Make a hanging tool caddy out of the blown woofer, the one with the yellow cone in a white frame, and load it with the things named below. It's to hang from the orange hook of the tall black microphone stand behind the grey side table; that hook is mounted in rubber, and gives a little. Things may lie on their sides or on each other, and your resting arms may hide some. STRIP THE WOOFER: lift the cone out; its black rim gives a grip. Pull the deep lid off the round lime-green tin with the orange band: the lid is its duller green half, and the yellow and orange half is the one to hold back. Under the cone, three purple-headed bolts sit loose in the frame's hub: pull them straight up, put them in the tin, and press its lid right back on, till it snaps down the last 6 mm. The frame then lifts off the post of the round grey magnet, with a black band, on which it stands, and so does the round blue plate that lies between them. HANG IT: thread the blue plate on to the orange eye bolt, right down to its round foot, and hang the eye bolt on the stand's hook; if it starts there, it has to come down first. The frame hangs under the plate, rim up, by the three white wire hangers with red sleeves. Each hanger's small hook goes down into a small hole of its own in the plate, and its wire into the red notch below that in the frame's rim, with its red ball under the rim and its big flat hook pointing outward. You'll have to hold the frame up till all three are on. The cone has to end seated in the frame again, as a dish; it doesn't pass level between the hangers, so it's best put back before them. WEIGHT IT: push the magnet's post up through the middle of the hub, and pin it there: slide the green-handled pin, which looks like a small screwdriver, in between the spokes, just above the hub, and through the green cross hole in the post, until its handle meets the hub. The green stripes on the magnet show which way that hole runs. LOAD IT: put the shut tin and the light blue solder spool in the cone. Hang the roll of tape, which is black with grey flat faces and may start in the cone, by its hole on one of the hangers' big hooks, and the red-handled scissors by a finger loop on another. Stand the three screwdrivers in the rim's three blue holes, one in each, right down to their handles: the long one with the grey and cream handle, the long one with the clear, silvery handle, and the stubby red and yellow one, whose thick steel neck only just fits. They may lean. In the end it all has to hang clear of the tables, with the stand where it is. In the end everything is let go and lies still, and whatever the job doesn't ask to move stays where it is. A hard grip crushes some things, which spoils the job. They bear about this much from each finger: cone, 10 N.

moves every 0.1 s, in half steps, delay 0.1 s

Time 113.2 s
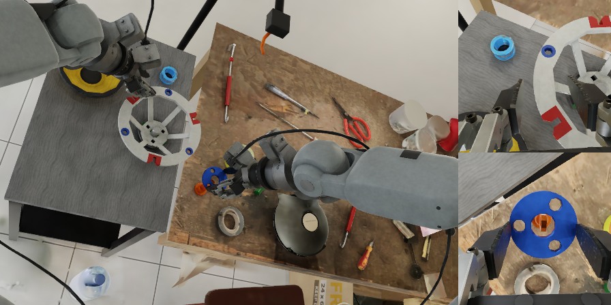C557 R594711317481597514565502576062e652564271 L552708365561576522539495408041e446615291

R504526500499492498490
R504524502
R503524501
R501526502
R501532502
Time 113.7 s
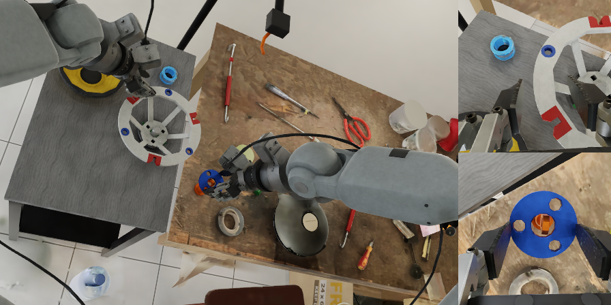C557 R594716316481597513561502579062e651568274 L552708365561576522539495408041e446615291

R503538501
R503540501
R503538501
R503528501
R503522501
